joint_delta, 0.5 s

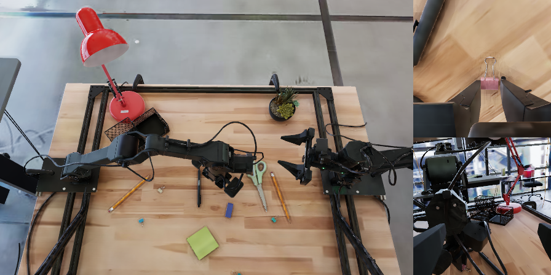R joints 8 1 2 2 21 4, 30 -221 203, 23 97 3, 97 -23 -9, 80. L joints -1 143 122 -68 -1 -50, -8 -24 15, 1 -1 -100, -66 -75 0, 15. Camera -304 7 1029, 41 0 -91, 1 -100 0

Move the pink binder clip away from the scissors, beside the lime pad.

L491480520461500514495
